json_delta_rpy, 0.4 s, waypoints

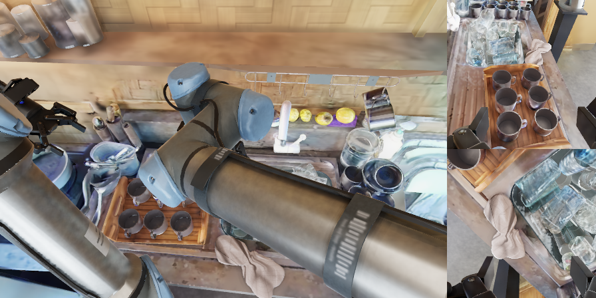R 381 52 268, -16 -21 -97, 80 -61 0, 79. L 450 471 315, -22 -80 -56, -98 16 15, 88. Camera 70 1 870, 57 10 -82, 11 -99 -5

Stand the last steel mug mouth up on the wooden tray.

{"done": true}
